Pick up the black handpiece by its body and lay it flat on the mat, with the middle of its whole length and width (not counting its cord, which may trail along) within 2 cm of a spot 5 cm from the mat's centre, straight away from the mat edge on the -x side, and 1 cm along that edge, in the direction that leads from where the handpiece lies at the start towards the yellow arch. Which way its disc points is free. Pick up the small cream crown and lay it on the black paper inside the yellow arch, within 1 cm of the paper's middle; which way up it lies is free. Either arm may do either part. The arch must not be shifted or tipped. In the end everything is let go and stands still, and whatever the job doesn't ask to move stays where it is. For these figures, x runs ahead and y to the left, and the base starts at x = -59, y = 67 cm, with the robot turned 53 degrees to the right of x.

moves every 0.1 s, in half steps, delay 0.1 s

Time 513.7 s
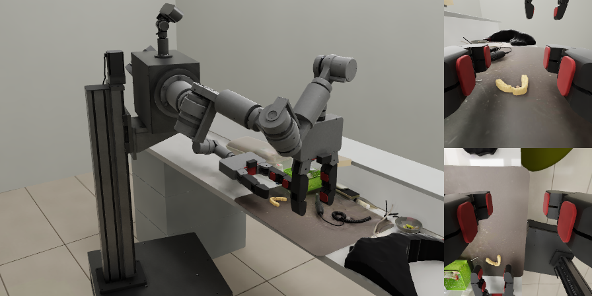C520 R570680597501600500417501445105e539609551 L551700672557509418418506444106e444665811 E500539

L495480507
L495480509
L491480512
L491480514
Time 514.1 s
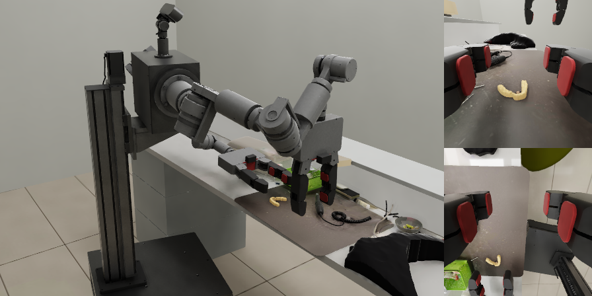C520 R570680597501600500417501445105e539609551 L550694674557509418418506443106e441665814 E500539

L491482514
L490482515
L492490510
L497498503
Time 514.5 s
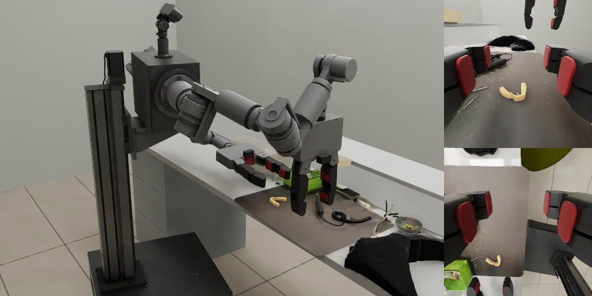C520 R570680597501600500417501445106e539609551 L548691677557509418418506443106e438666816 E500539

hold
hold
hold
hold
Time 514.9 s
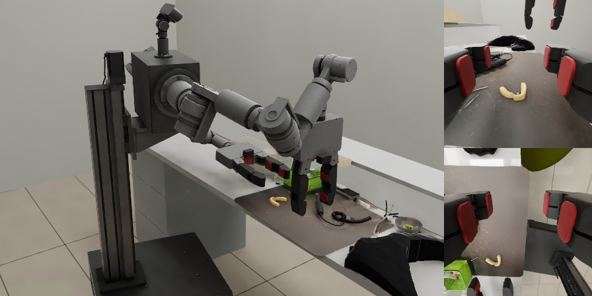C520 R570680597501600500417501445106e539609551 L548691677557509418418506443106e438666817 E500539

hold
hold
hold
hold
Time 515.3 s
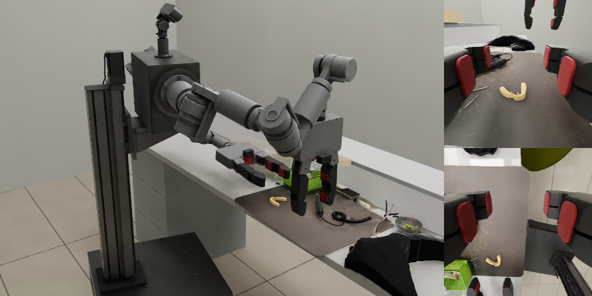C520 R570680597501600500417501445105e539609551 L548691677557509418418506443106e438666817 E500539

hold
hold
hold
hold
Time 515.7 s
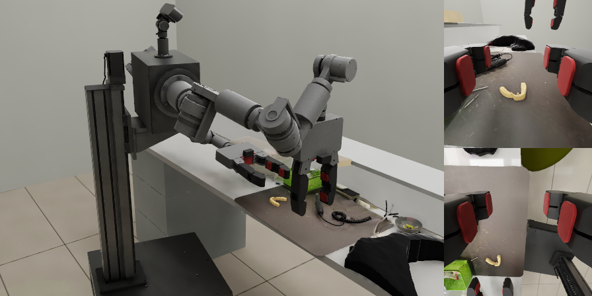C520 R570680597501600500417501445106e539609551 L548691677557509418418506443106e438666817 E500539

hold
hold
hold
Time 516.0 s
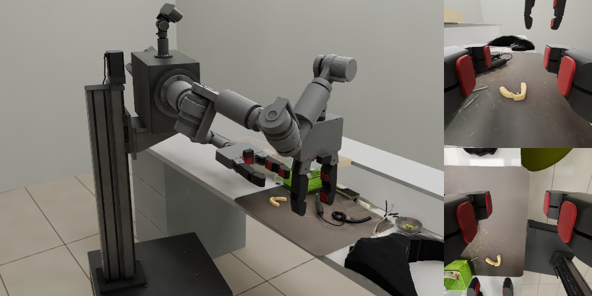C520 R570680597501600500417501445106e539609551 L548691677557509418418506443106e438666817 E500539

hold
hold
hold
hold
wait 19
done
